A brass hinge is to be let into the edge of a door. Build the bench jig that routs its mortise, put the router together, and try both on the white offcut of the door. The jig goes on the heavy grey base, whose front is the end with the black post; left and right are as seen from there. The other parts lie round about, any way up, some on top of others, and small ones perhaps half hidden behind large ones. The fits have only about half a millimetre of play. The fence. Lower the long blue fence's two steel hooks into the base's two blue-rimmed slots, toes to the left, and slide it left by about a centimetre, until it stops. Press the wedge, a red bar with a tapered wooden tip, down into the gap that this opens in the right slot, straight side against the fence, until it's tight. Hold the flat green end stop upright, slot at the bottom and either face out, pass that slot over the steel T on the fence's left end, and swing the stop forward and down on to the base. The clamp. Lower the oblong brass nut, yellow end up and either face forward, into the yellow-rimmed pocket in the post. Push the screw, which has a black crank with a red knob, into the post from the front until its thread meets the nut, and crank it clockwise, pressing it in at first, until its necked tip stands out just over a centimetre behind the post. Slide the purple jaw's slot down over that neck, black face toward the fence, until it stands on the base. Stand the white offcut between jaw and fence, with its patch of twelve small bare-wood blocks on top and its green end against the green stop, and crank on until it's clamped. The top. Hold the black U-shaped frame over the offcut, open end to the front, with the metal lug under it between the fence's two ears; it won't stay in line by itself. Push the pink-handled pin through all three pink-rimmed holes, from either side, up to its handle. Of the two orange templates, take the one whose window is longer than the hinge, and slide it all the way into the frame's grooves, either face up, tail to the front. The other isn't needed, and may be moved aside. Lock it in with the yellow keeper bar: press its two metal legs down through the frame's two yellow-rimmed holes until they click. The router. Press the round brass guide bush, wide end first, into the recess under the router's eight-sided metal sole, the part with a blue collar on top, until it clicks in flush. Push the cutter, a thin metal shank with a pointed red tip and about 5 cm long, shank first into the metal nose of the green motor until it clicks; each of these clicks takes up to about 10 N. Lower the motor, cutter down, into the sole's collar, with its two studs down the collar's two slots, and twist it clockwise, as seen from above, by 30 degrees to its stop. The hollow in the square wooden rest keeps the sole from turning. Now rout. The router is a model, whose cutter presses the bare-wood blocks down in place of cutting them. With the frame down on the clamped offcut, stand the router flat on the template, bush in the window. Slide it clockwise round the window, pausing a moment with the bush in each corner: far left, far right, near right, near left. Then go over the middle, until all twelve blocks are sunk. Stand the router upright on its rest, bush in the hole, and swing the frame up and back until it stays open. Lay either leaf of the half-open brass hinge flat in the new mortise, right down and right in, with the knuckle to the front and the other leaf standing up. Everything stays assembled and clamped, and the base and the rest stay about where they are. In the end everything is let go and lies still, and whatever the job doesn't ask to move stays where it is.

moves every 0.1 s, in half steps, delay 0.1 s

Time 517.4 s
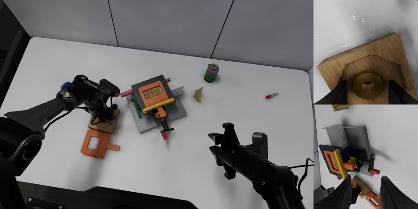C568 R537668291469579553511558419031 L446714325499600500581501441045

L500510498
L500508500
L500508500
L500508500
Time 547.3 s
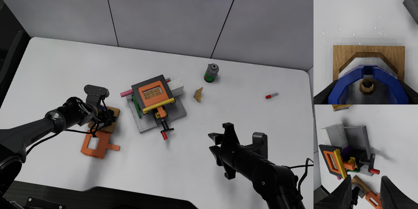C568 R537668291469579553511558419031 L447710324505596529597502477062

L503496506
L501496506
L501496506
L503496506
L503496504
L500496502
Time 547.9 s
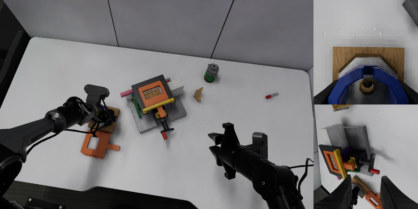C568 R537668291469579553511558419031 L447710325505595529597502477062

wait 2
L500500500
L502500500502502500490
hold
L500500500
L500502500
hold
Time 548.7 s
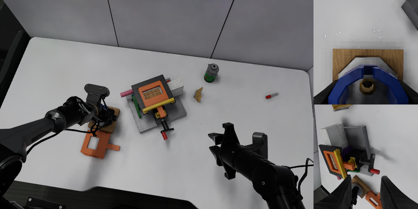C568 R537668291469579553511558419031 L447709325505595530597502477062

L500504498
L500506498
L500506498
L500506498
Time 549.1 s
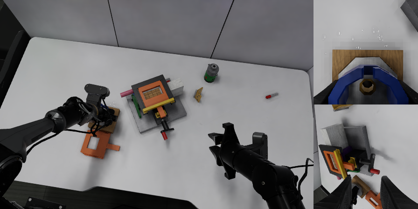C568 R537668291469579553511558419031 L447709326506595531597502476062

L500508498
L499508496
L499508496
L499508496
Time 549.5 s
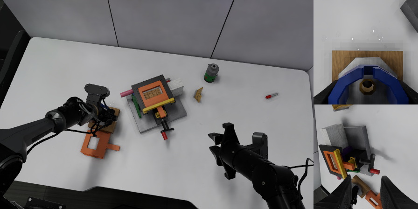C568 R537668291469579553511558419031 L447710326506595531597502476062

L500508498
L499506496
L500504498
L500504498
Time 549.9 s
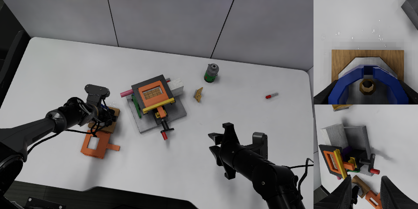C568 R537668291469579553511558419031 L447710325506595531597502476062

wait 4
L498500502
L497500505
L495500509
L494500515
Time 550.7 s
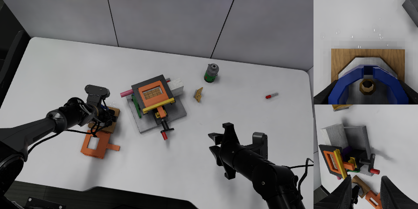C568 R537668291469579553511558419031 L447711325505595530597502477062

L493498521500502500490
L491498528500504500490
L489498530500506500490
L487498531500506500490
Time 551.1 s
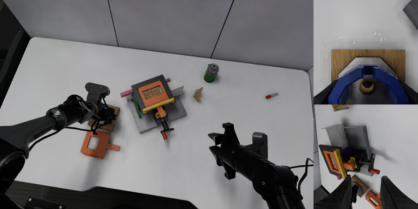C568 R537668291469579553511558419031 L447711328506595531597502474062

L485498533498508500490
L484498535498508500490
L484498535498508500490
L483496533498508500490
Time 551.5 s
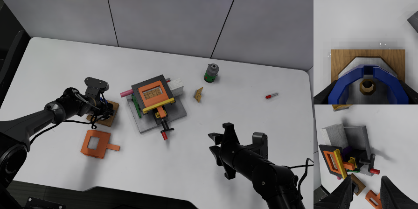C568 R537668291469579553511558419031 L445711333508595530595502469062

L483496533498510500490
L485496533500510500490
L485496533500510500490
L485496533498508500490
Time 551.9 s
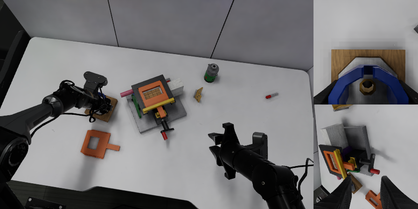C568 R537668291469579553511558419031 L443711338509595530593502464062

L488498524
L490498522498504500490
L489498520500504500490
L489496518500504500490
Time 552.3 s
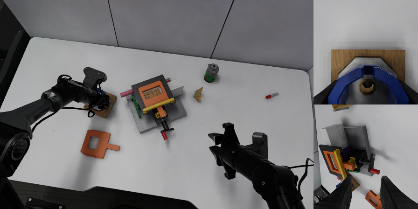C568 R537668291469579553511558419031 L442711342510595529592502460062

L489498518
L489498518498502498490
L490498516
L490498514
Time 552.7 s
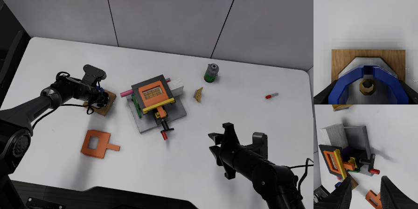C568 R537668291469579553511558419031 L441711344511595529591502458062

L492498512
L491498510
L491498510
L493498507
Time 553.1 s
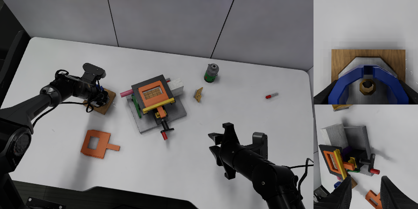C568 R537668291469579553511558419031 L441711346511595529591502458062

L493498505
L493498505
L493498505
L494498503
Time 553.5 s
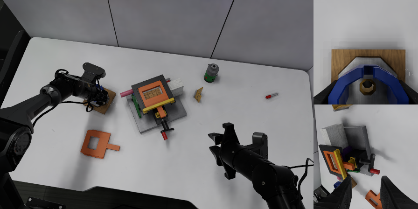C568 R537668291469579553511558419031 L441711346511595529591502458062

L494498503
hold
hold
hold
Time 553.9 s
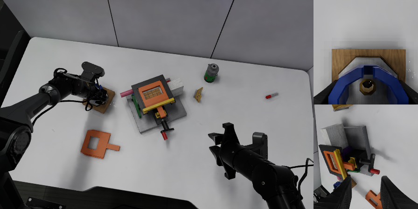C568 R537668291469579553511558419031 L440711347511595529591502458062

hold
hold
R509500531506492487540
R518502560510484476540 L502500498
R516500556510484478526
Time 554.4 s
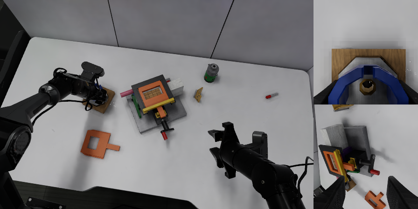C568 R538669293470580553514558420055 L440711347511595529591502458062

R519502564514482473507 L502500498500500500517
R522504573515480469500 L502500498500500500517
R518502560512484476500 L502500498500500500514
R519504566514482473500
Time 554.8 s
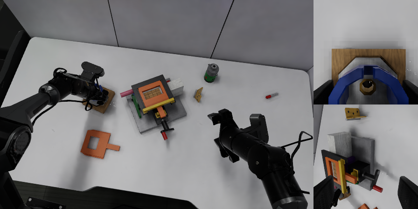C568 R540669303476580555530560426071 L440711347511595529591502458077

R521506574513478469500
R519504562512482476500
R521508565513480471500 L497482494
R522510573513478469500 L494464489
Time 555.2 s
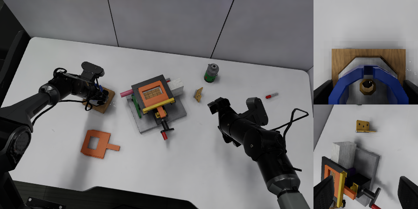C568 R543671312481580557546559433071 L440711347511595529591502458077

R518508560512482476500 L496470488
R517510564512482474500 L493468485
R518514572513478469500 L491466481
R516510558510482476500 L491474483
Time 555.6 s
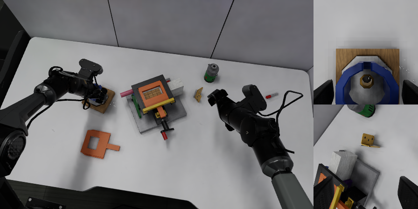C568 R545673322485579559561554442071 L440705346512595530591502458077

R515514562511480472500 L493470483
R518518570513476469500 L493466481
R517522578514474465500 L503452469501496494500
R517524576512474465500 L515440459506492487500
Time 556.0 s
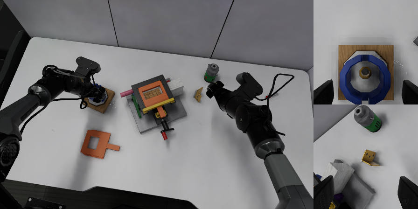C568 R547677332490578561575547453071 L440698344513595530591501458077

R515518562511478472500 L519446458506492485500
R513516555510480474500 L527444455507488481500
R511516553510480476500 L530444452509488478500
R511518555510480474500 L534440448510486474500
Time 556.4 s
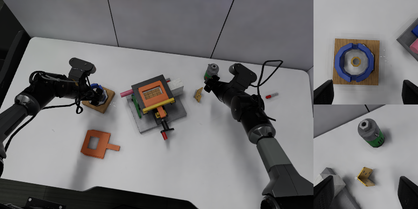C568 R549682342494577564586536465071 L442689337518592534593495462077

R509512543509486480500 L526454463509488480500
R509514541509486480500 L524456461509488478500
R510516545510484478500 L523452454510486476500
R509520553510480476500 L525446443511486472500
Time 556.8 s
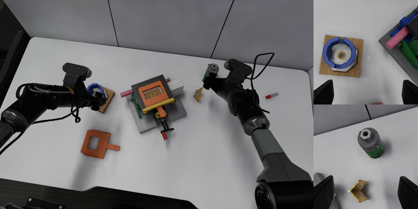C568 R550685348496576565593527474071 L446680329527588540594486468077

R507514539507484483500 L518462462509490478500
R509516539509484480500 L515464459508488476500
R509518543509484480500 L514464453508488476500
R508520545510482478500 L513460447508486474500
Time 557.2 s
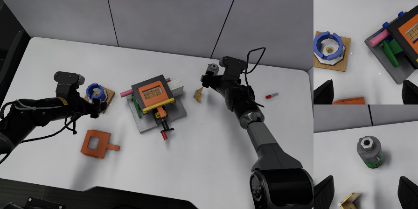C568 R551689354498574567597518484071 L449673321535582546593476473077

R508514535507486483500 L512468462505490479500
R507512531508488485500 L509476468505490481500
R505510530508488487500 L508482472503492483500
R505508528508490487500 L506484473504492485500
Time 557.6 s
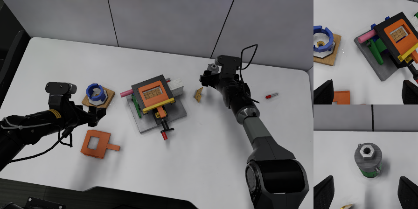C568 R552693359499573569599510492071 L450668314541576550591466476077

R504508526506490489500 L504486477504494485500
R506504521505492491500 L503488481504494487500
R503502520505494491500 L504490485502496489500
R503500518505496493500 L504490487503496491500
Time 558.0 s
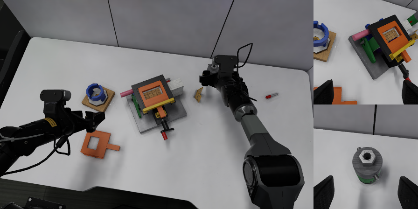C568 R552696362499572570600503498071 L450665309545572553589460479077

R503502518505496495500 L504492487503496491500
R503502518505494495500 L502492486503494491500
R501498516505496495500 L503494491503496493500
R502496512 L502496498
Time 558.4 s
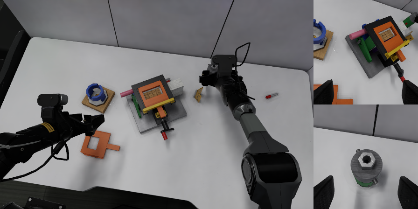C568 R552697363500572570600500500071 L451664307547570554588457480077

R502494510
R501492508
R499492508
R499492508
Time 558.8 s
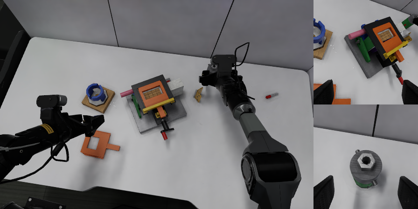C568 R553697364500571570600499501071 L451664306547569555588456481077

R501494508
R501498504
hold
hold
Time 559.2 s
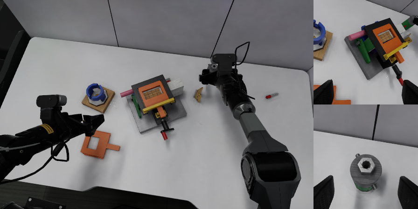C568 R553697365500570571600499501071 L451664307547569555587456481077

hold
R500512512
R499520520
R499520518
R501520516
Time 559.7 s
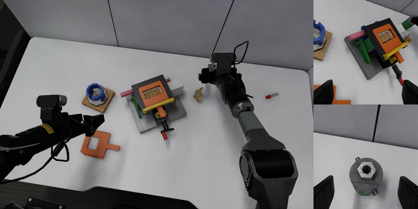C568 R552699367500570572600499501071 L451664307547569555587456480077

R501516516498502500500
R501514516
R502514512
R501514506
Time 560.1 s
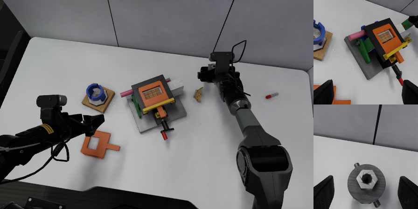C568 R552701370500569572600499500071 L451664307547569555587456480077

R501514504
R501514506
R501512504
R502510502
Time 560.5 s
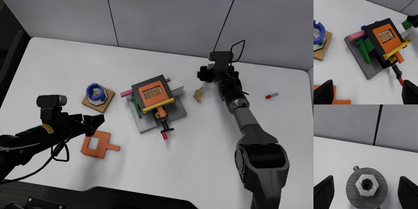C568 R552703372500569572600499500071 L451664307547569555587456480077

R502508500
R502504500
R502504498
R502502498
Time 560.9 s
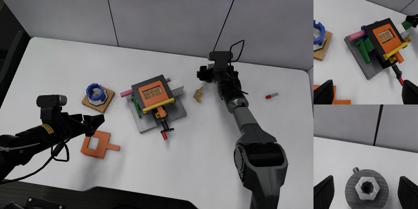C568 R552704372500569572600499500071 L451664307547569555587456480077

R501504496
R501504496
R501502496
hold
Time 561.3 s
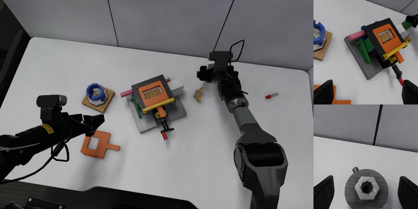C568 R552704372501570571600499500071 L451664307547569555587456480077

hold
hold
R500498500500500502460
R500500500500500502460
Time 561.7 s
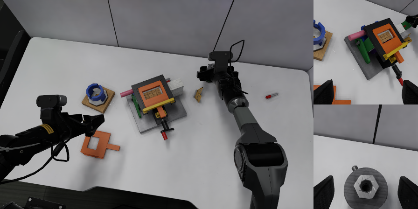C568 R552704372501570571600499500064 L451664307547569555587456480077

R500498500500500500460
R500498500500500500460
R500500500500502500460
R500500500500500500460
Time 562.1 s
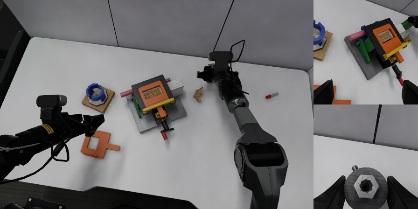C568 R552704372500570571600500500044 L451664307547569555587456480077

hold
hold
hold
hold
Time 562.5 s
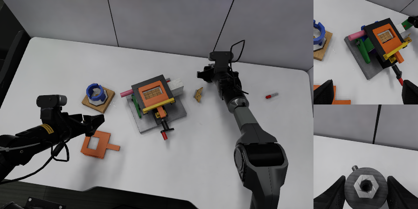C568 R553704372500570571600500500044 L451664307547569555587456480077

R498482500 L527486489496500488491
R498466498 L552472481494498479491
R498456498502500502490 L565464477491496471495
R488434492504504510490 L569454476490496467500
R479414485505508517490 L569450474490496467500
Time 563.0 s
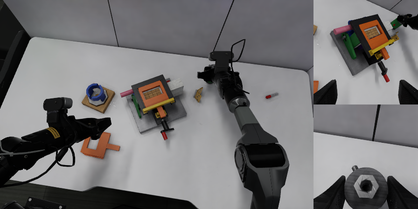C568 R553703371501572569600500499044 L459661303554566552582446482069

R476414480503508520490 L563454475491496469500
R469418471502510524490 L558454472489496469500
R461422462498512527490 L556456470487498470500
R458424456499512529490 L557454468487500472500
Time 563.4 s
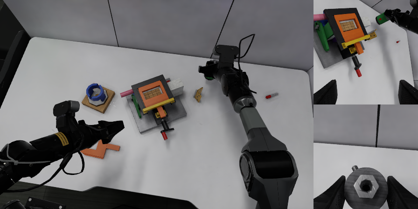C568 R550691367497572569599510494044 L470655297564559548572432488069

R457422452497512531490 L555452464485500472500
R457422450497510533490 L554452460483500470500
R459424448497510533490 L550456461483500470500
R456426446497510531490 L548454459483500472500
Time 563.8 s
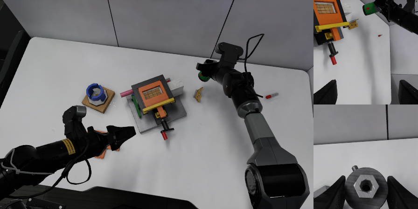C568 R545679359490573568596525487044 L479649290573553542561421494069

R456430443497510531490 L546452458481502473500
R456432443497508531490 L545452456481502473500
R456434441497506531490 L541454455482502475500
R455434439495506531490 L539456453479502473500
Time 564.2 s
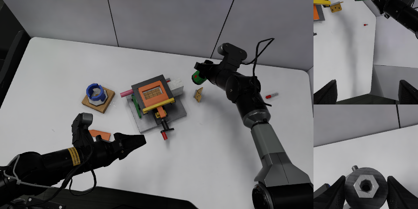C568 R539669350482573567590539481044 L487644282581547535549413502069

R455436437495506531490 L535456456480502475500
R450448433493504532490 L531468464480498477500
R444460430492504534490 L528480471478494475500
R442470433489502532490 L525488478478492477500
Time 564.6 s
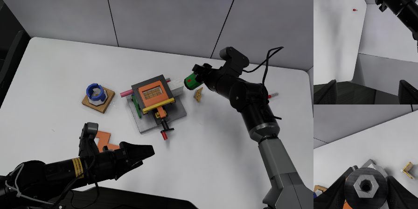C568 R532660340473571565582552477044 L492639274587540529538408514069

R440482431487502531490 L519502483478492479500
R437490429485500531490 L516512485477490482500
R438496431485500531490 L512520488477488484500
R439498429483502531490 L511524490475486484500
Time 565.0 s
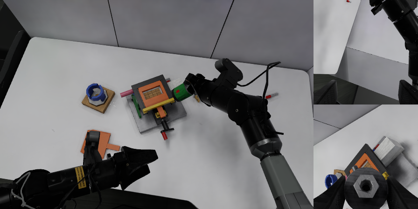C568 R523659329462571559572563471044 L495638271590532529525407526069

R441496427483502529490 L509528492473484486500
R445496426483502529490 L507528495476482488500
R447496424483502529490 L502532498478480490500
R448496422481502530490 L498534500478480490500
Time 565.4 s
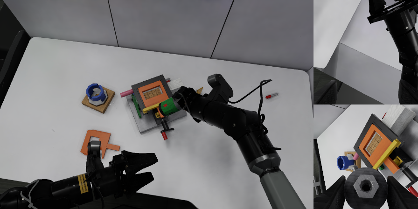C568 R514659317451570552562570464044 L496641268591528532513410541069

R451496425480502528490 L496536501478482490500
R453496425480502528490 L492538501478480490500
R454498421478502528490 L488540502476478490500
R457498424480502528490 L486538502480480491500
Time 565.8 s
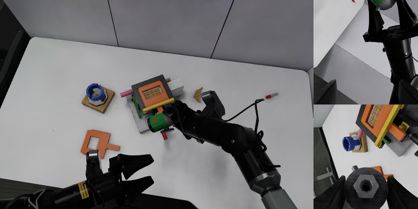C568 R507659305442568546551574456044 L494645268589526538502415553069

R458500422478502528490 L479542508480476489500
R463500423478502526490 L475542508482476491500
R468498428478502524490 L473540509483476493500
R475496449485502519490 L483530507487484496500
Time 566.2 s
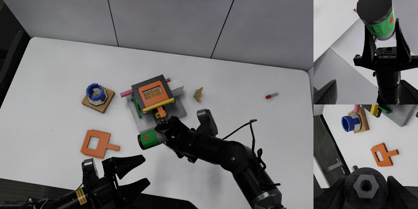C568 R501660293434564539541574447044 L490651268585525546489422561069

R481496457487502516490 L483528507491486495500
R483498460486502514490 L483526507493488497500
R485498462488502512490 L483524507493488497500
R486498464488502512490 L485522507496488499500
